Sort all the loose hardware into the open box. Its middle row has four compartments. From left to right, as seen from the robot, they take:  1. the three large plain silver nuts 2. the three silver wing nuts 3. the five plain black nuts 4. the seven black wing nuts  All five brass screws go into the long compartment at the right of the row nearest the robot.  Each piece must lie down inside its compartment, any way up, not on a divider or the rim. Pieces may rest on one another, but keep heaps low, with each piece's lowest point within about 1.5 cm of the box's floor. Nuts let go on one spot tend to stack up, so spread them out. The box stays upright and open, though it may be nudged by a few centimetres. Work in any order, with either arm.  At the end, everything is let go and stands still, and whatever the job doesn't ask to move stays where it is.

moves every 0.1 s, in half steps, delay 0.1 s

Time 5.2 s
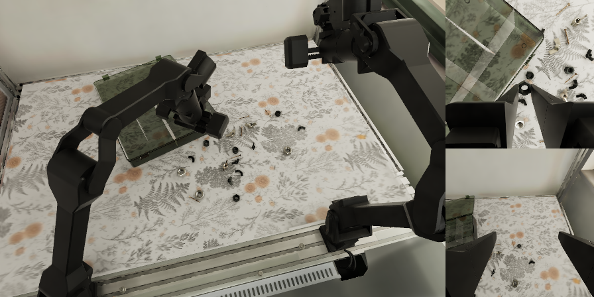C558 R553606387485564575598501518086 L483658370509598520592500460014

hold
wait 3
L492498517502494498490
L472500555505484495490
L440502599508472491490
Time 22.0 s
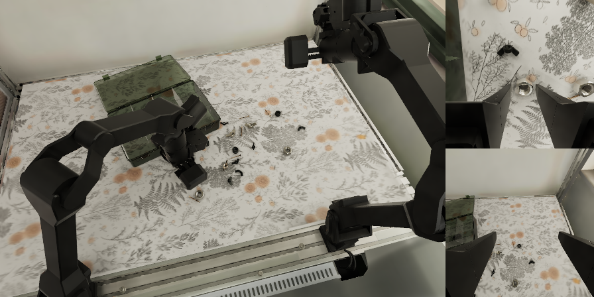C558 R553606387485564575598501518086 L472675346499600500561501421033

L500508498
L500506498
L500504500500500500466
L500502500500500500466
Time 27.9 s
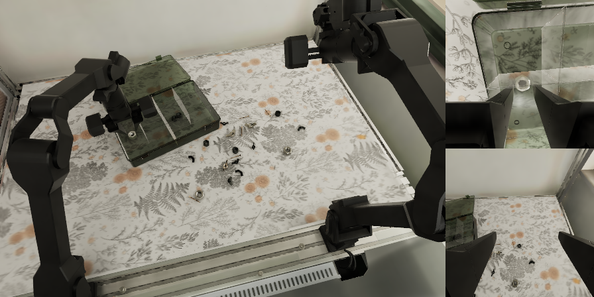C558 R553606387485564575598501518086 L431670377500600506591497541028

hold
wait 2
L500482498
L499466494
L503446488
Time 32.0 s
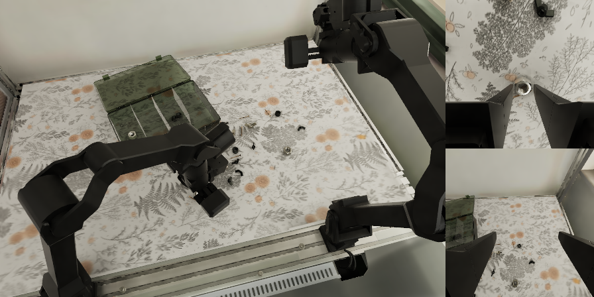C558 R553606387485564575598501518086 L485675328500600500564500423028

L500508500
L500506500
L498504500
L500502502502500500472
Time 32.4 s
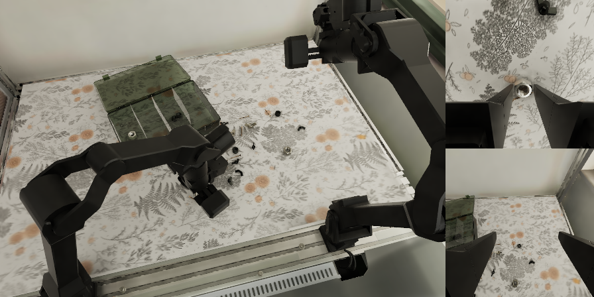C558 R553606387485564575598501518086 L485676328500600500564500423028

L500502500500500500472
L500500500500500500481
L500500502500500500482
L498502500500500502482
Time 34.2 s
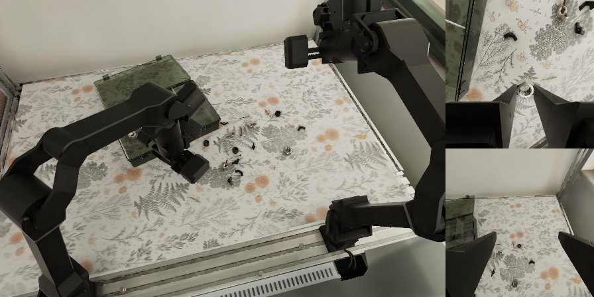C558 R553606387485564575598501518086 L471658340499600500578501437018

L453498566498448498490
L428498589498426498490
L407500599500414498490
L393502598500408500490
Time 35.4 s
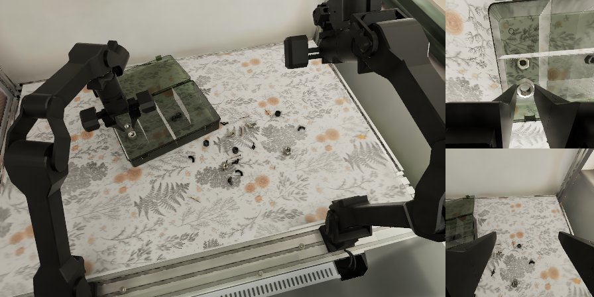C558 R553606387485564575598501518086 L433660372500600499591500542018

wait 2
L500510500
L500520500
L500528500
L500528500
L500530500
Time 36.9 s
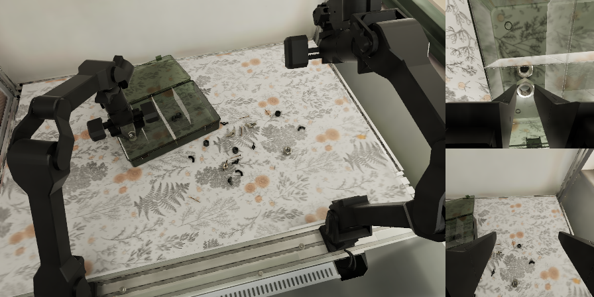C558 R553606387485564575598501518086 L433671372500600500591500542026

hold
hold
hold
hold
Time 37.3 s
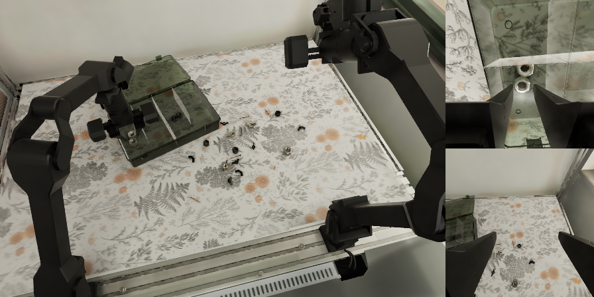C558 R553606387485564575598501518086 L433671372500600500591500542027

hold
L500484500
L498466500
L497446505
L496436507
L521442498500508500500
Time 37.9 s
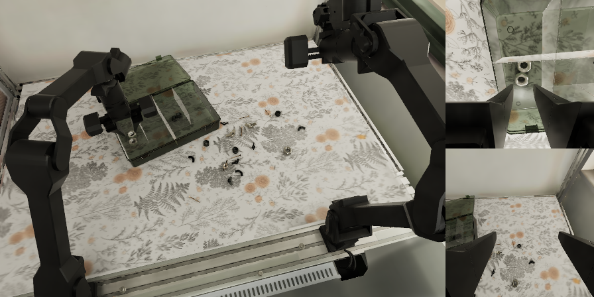C558 R553606387485564575598501518086 L433663372500600500591500542027

L549452484500516500500
L562458479500520500495
L564454479500520500495
L536472487500512500500
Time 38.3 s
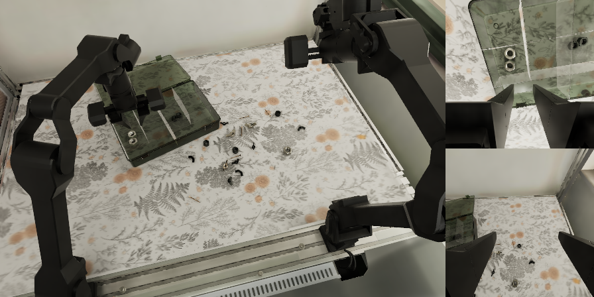C558 R553606387485564575598501518086 L442653370500600500595500532022

L511492494
L496502501
hold
hold
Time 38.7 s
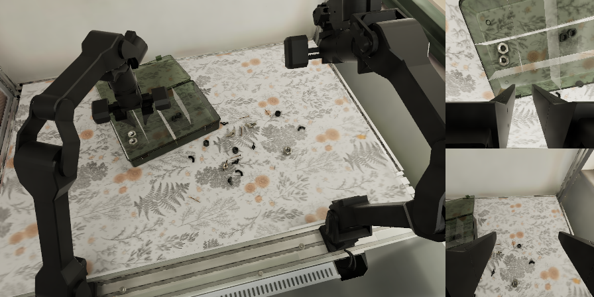C558 R553606387485564575598501518086 L445651369500600499596500529022

hold
L516504499502504500500
L562516497500518500500
L619534491500536500500
L664546478500552500500
L687554457500558502500
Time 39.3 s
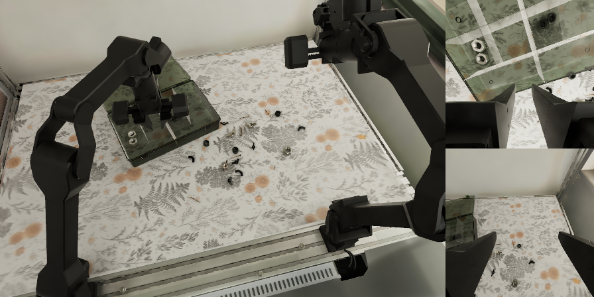C558 R553606387485564575598501518086 L461655367500600500599500512022

L690558437500558500500
L672554425502554500500
L634546429500544500500
L582528450500528500500
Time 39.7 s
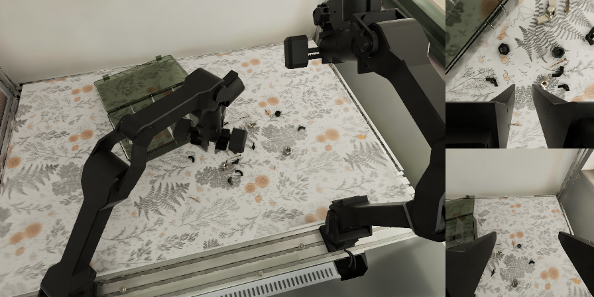C558 R553606387485564575598501518086 L496666354500600500596500473022

L533512481500510500500
L504502499
hold
hold
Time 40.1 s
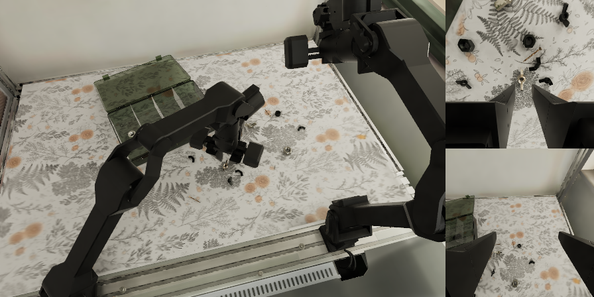C558 R553606387485564575598501518086 L503669350499600500594500465022

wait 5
L500510500
L498522502
L500530500
L500530502
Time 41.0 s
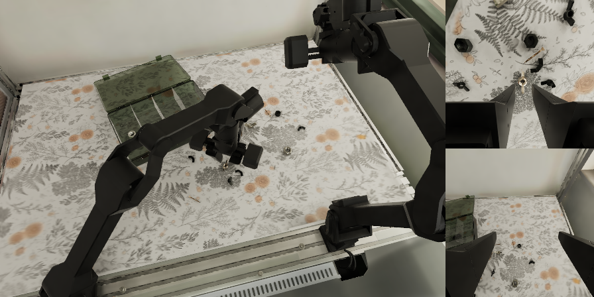C558 R553606387485564575598501518087 L503672350499600500594500465022

L498522500
L500514500
L498510500
L500508500
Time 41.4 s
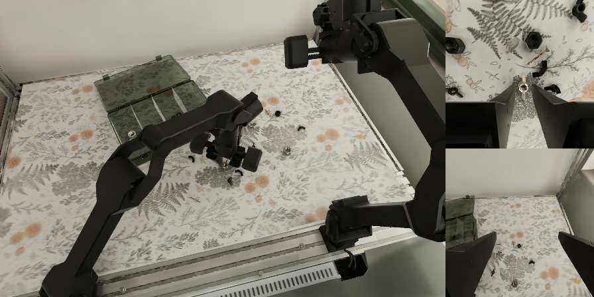C558 R553606387485564575598501518087 L503676350499600500594500465022

L500506500
L502502500
L500502500500500500477
L500500500500502498477
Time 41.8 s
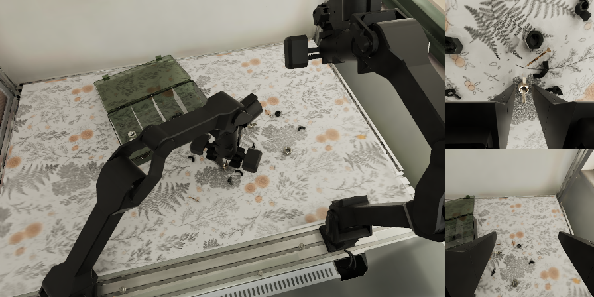C558 R553606387485564575598501518087 L503676350499600500594500465017

L500500500500500498488
L498500500500500500489
L500500500500500500489
L500478500
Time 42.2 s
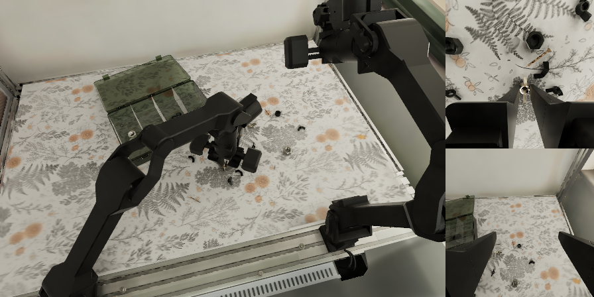C558 R553606387485564575598501518087 L503676350500600500594500465012

L500456498
L469440520502490498490
L439436538503478497490
L422438551503472497490
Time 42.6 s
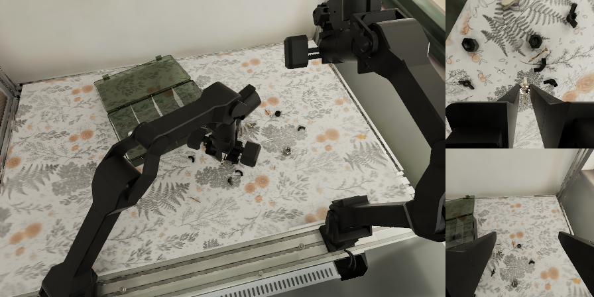C558 R553606387485564575598501518087 L499668352500600500595500469012

L422438549503472497490
L455460527502484498490
L486486509502494500490
hold
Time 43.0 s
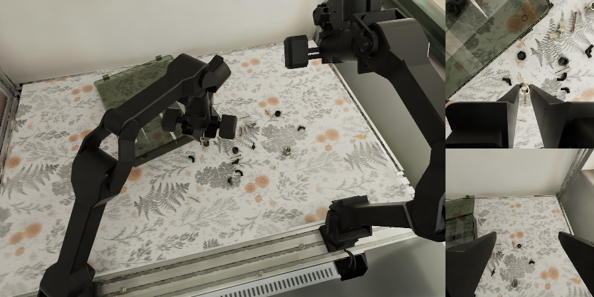C558 R553606387485564575598501518087 L487658361501600502599499484012

hold
hold
hold
hold
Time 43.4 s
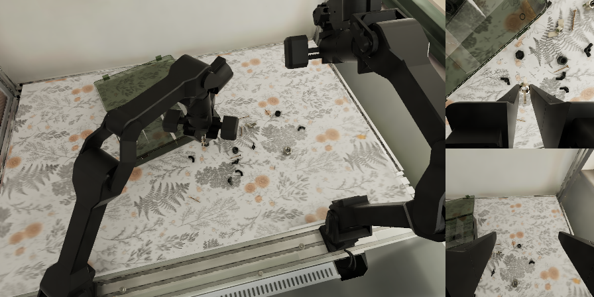C558 R553606387485564575598501518087 L488659360501600502599499484012

hold
L480500518500490498490
L427502564503462495490
L362506609508432493490
L318506624510416492490
L318504604510420492490
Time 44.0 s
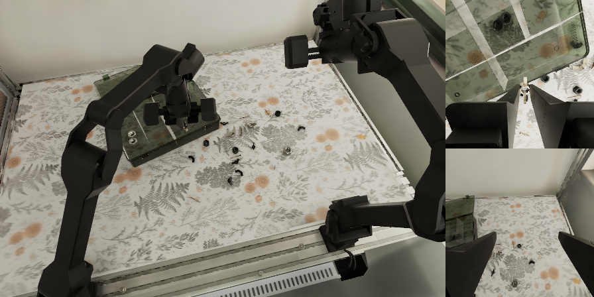C558 R553606387485564575598501518087 L469659375503600507599496516012

L370500564508446493490
L448500524503478497490
L495500505
L506500501
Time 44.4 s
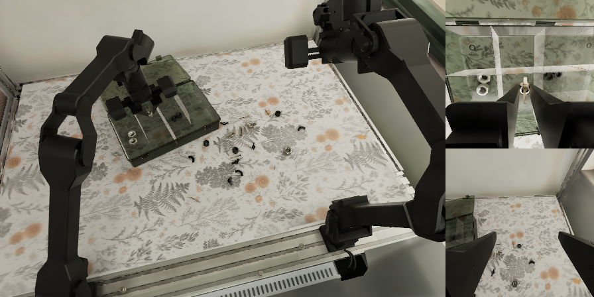C558 R553606387485564575598501518087 L448660386502599512588492546012

hold
hold
hold
L500510500
L500522500
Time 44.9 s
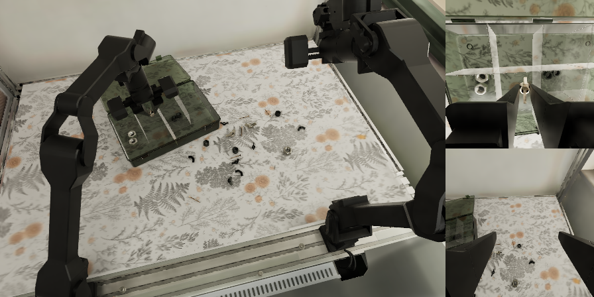C558 R553606387485564575598501518087 L448660386502599512589492546012

L502528500
L504528501
L502526500
L504528501
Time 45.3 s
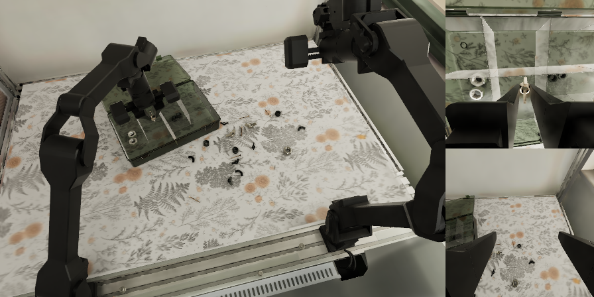C558 R553606387485564575598501518087 L448666386502599511589493546012

L502526502
L502526500
L500524500
L500522500
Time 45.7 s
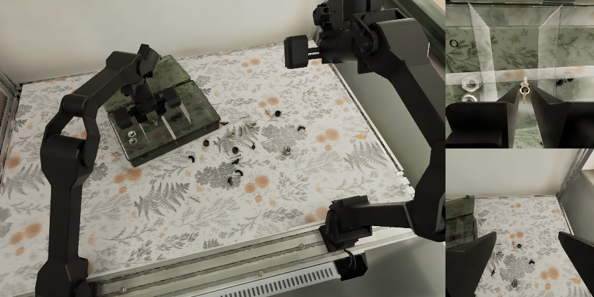C558 R553606387485564575598501518087 L448671386503599512589492546012

L500514502
L502508500
L502502500500500500514
L500502500500500502510
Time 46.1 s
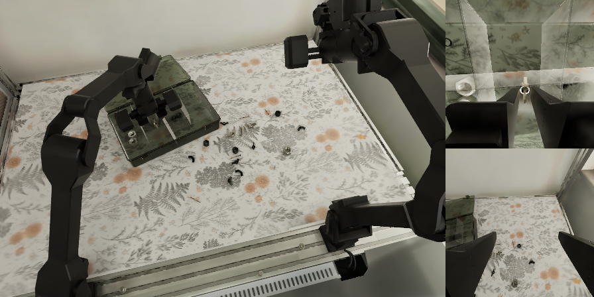C558 R553606387485564575598501518087 L448673386503599512589492546012

L502502500500500500509
L502500498500500500495
hold
hold
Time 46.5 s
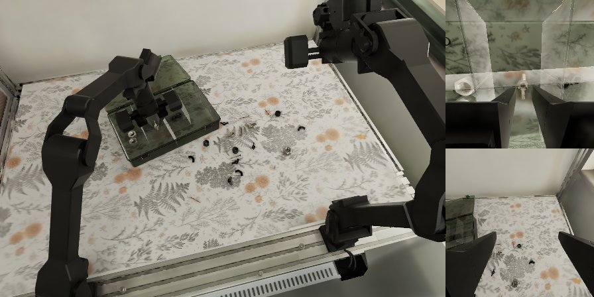C558 R553606387485564575598501518087 L449674386502599511589493546020

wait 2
L498478500
L497458497
L500432490
L500424482
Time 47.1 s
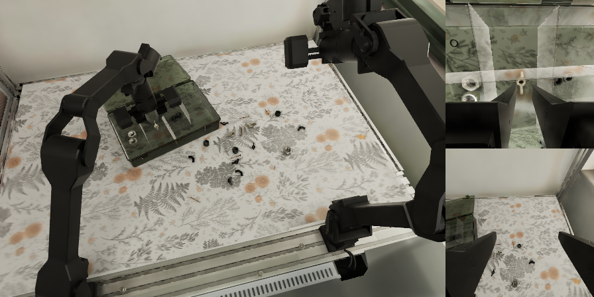C558 R553606387485564575598501518087 L449668385502599511589493546020

L523420478510506502500
L548418478518514502500
L562416479522518503500
L560416478520518504500
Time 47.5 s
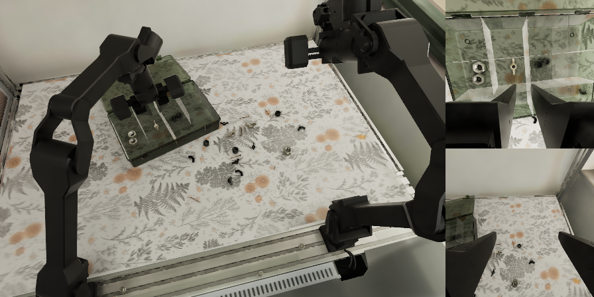C558 R553606387485564575598501518087 L455652381502598519591490540020

L558416480520516504506
L560416478522516505506
L536450485514510503500
L511482496
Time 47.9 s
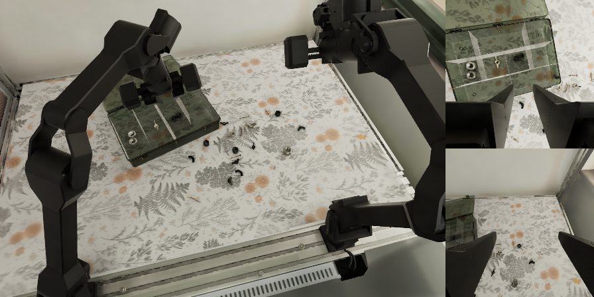C558 R553606387485564575598501518087 L466636378503595532595488527026

hold
hold
hold
hold
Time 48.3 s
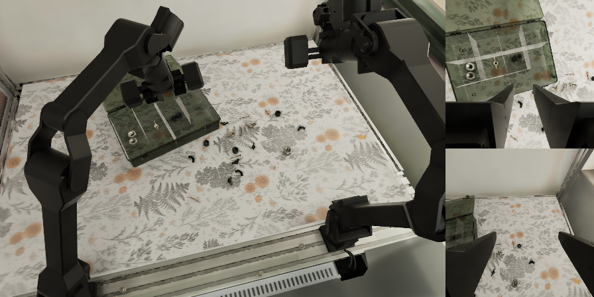C558 R553606387485564575598501518087 L467635378503594533596488527026

hold
L515516499500504502500
L550558495500512508500
L587606484501520515500
L607634470501526516500
L594626461501526515500
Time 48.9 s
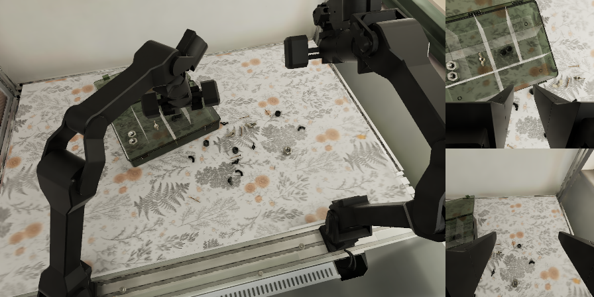C558 R553606387485564575598501518087 L479649375500594533598494517026

L560586468502518511500
L524536485501508504500
L503506497
hold
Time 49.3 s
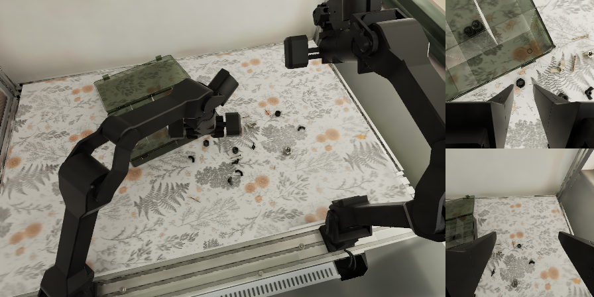C558 R553606387485564575598501518087 L489663370498594534600500506026

hold
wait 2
L500512500500498500500
L500524500500496500500
L500528500500494500500
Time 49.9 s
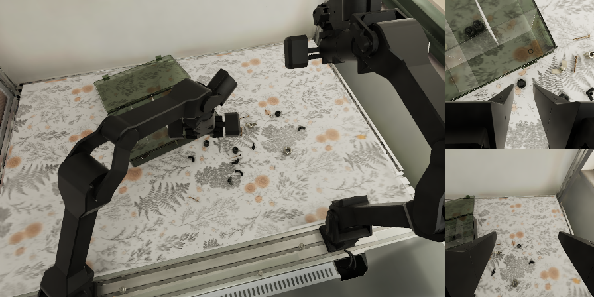C558 R553606387485564575598501518087 L489665370498594534600500506026

L500528502500494500500
L502528500500494500500
L500528500
L500528502
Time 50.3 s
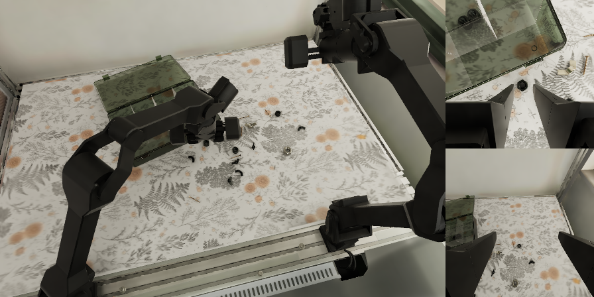C558 R553606387485564575598501518087 L489670370497594534599500510026

L500530502
L500520502
L498512500
L500506502
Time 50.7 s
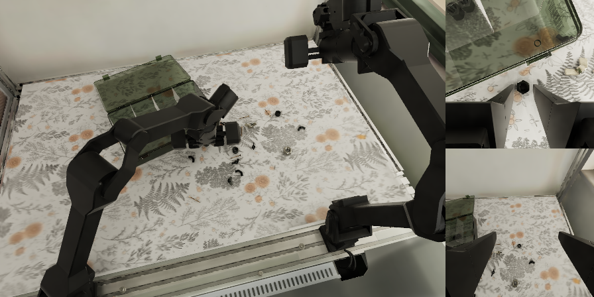C558 R553606387485564575598501518087 L489675370496594534599500511026

L500506502
hold
L500502502500498500474
L500502500500498500474
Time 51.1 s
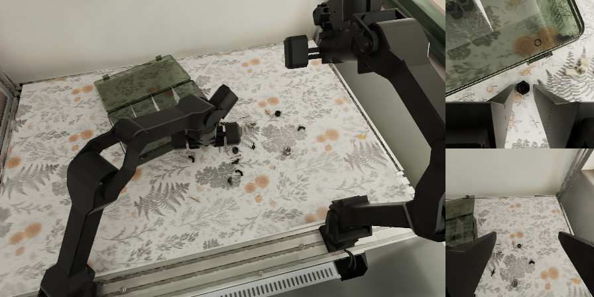C558 R553606387485564575598501518087 L489676370496594534599500511020

L500502500500498500486
L500502500500500500487
L500500500500500500487
L500502500500500500487
L500478500
L498456498
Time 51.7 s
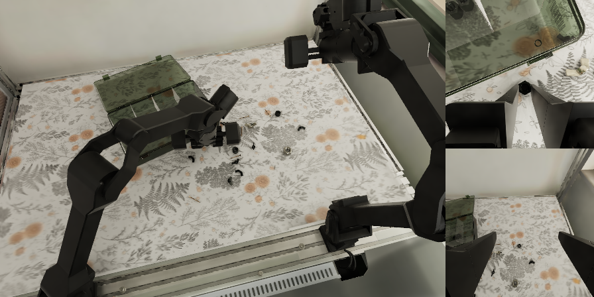C558 R553606387485564575598501518087 L489675370496594534599500511014

L500440498
L502434500
L498436500
L498436500
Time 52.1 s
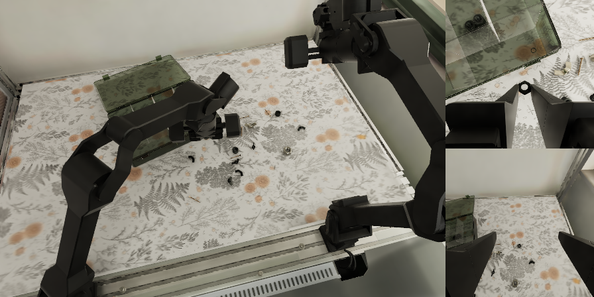C558 R553606387485564575598501518087 L488665370496594533599500511014

L502458500
L502484500
hold
hold
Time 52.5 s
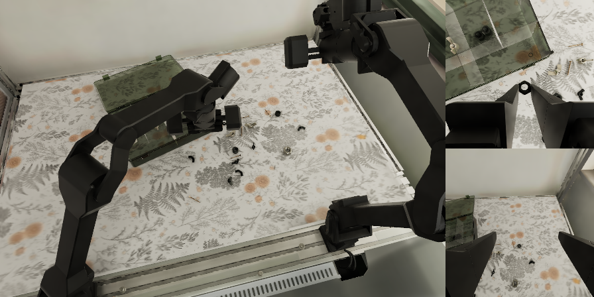C558 R553606387485564575598501518087 L488658370496594534599500511014

hold
L490498516499496496490
L463502549497486487490
L428504589495476476490
L403502608496472471490
L403500600498474473490
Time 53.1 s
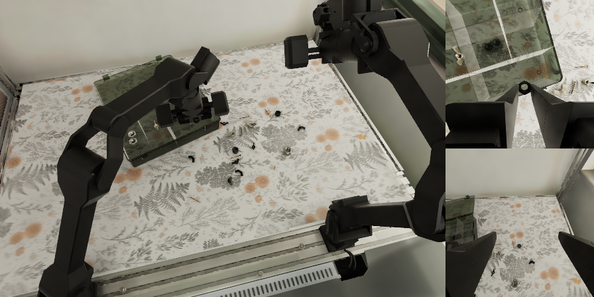C558 R553606387485564575598501518087 L479659382503595531597490523014

L429500564498482481490
L470500526500492492490
L497500505
L504500499
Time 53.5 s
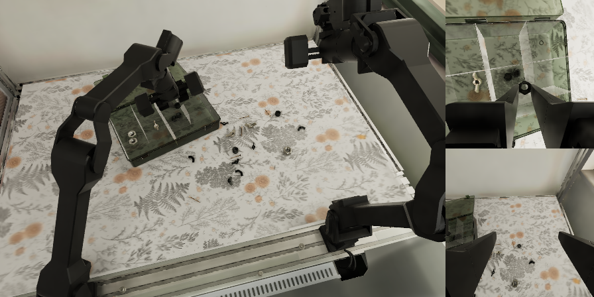C558 R553606387485564575598501518087 L467659393510595531592480534014

hold
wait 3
L500512500
L500522500
L500528500
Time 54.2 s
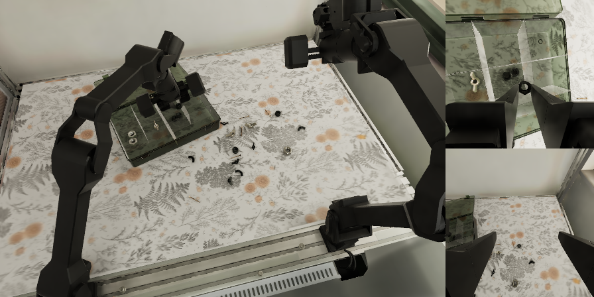C558 R553606387485564575598501518087 L467660393510595531592480534014

L500528500
L500526500
L500526502
L502522500
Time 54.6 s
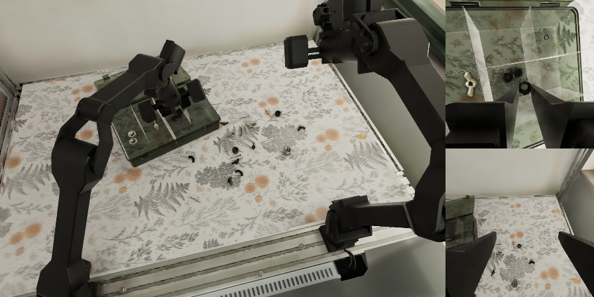C558 R553606387485564575598501518087 L467666392510595531592480534014

L502518500
L502514500
L500508500
L500504500500500500514
